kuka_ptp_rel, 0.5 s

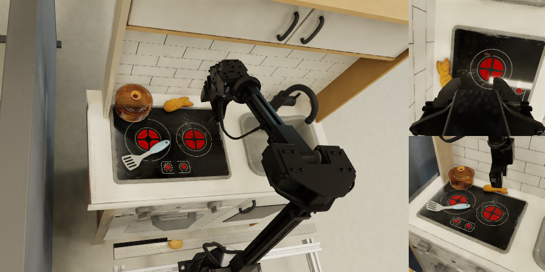R joints -2 14 13 -9 58 84, 345 -32 177, 7 -13 -99, -99 -15 -5, 45. Camera -3 249 765, 40 -37 -84, -15 -93 34

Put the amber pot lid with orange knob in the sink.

PTP_REL {A1 11.99, A2 8.07, A3 -10.71, A4 4.05, A5 4.62, A6 -18.04}
GRIP(44.3)
